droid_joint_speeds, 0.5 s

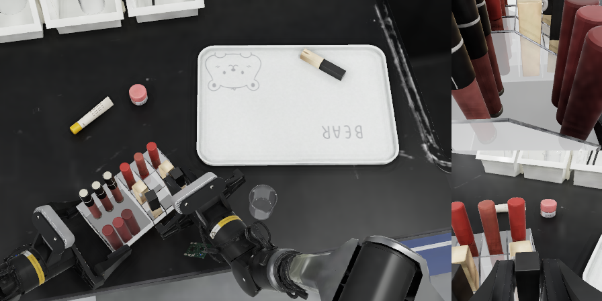R joints 53 117 -47 32 -48 -12, 357 25 86, 85 43 -30, 46 -89 3, 16. L joints 10 118 -28 73 -63 -9, 312 167 27, 47 -78 -41, -85 -52 1, 93. Camera 0 8 968, 41 -7 -91, -17 -99 0

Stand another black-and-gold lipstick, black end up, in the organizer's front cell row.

[0.00, 0.00, 0.00, 0.00, 0.00, 0.00, 0.99, 0.00, 0.00, 0.00, 0.00, 0.00, 0.00, 0.13]
